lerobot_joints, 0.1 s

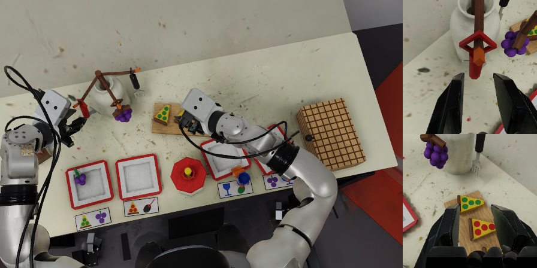R joints -65 -56 46 -6 67 37 6, 368 -42 122, 56 62 -54, 76 -65 3, 31. L joints -75 67 -51 28 -49 41 -47, 396 188 139, 52 -51 -69, -70 -72 0, 27. Camera 68 -26 935, 28 -6 -96, -20 -98 0
{"right_j1.pos": -64.6, "right_j2.pos": -55.7, "right_j3.pos": 45.6, "right_j4.pos": -6.1, "right_j5.pos": 66.5, "right_j6.pos": 36.8, "right_j7.pos": 6.3, "right_grip.pos": 38, "left_j1.pos": -75.2, "left_j2.pos": 67.4, "left_j3.pos": -51.2, "left_j4.pos": 28.4, "left_j5.pos": -49.4, "left_j6.pos": 40.7, "left_j7.pos": -46.7, "left_grip.pos": 33}

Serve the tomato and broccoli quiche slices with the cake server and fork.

{"right_j1.pos": -67.1, "right_j2.pos": -47.4, "right_j3.pos": 45.3, "right_j4.pos": -0.3, "right_j5.pos": 65.4, "right_j6.pos": 35.4, "right_j7.pos": 0.3, "right_grip.pos": 37, "left_j1.pos": -75.2, "left_j2.pos": 67.4, "left_j3.pos": -51.2, "left_j4.pos": 28.4, "left_j5.pos": -49.4, "left_j6.pos": 40.7, "left_j7.pos": -46.7, "left_grip.pos": 36}
